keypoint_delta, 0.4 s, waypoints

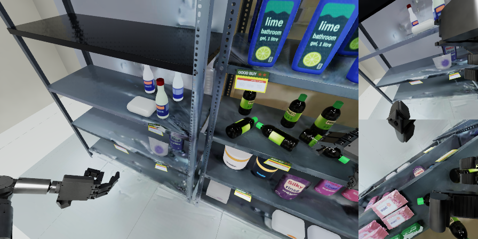R 532 492 304, 16 99 3, -10 5 -99, 107, tips -59 -36 150, -95 -158 147, -72 -180 144, -6 -90 64. L -391 699 390, -33 45 83, 94 11 32, 129, tips -62 47 147, -95 192 126, -74 218 119, -11 105 32. Base. Head 0 43. Camera 650, 0 68 73, 100 0 0

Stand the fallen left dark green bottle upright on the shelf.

R500499501500501503499501494t500500500r500500500 L500500500500500500500500500 B516512509
